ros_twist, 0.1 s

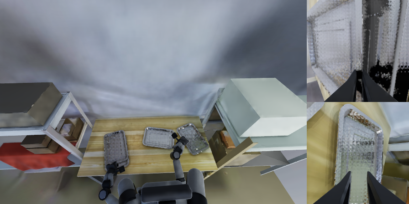R 460 -264 85, 71 -41 -57, 26 -60 76, 22. L 296 362 20, 81 -8 -58, -59 -16 -80, 7. Camera -53 47 1164, 68 -4 -73, -5 -100 0

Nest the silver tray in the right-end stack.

right_twist: {linear: {x: -0.001, y: 0.007, z: 0.057}, angular: {x: -0.01, y: -0.04, z: 0.20}}
right_gripper: {position: 0.022}
left_twist: {linear: {x: -0.001, y: -0.013, z: -0.007}, angular: {x: -0.07, y: 0.04, z: -0.04}}
left_gripper: {position: 0.000}
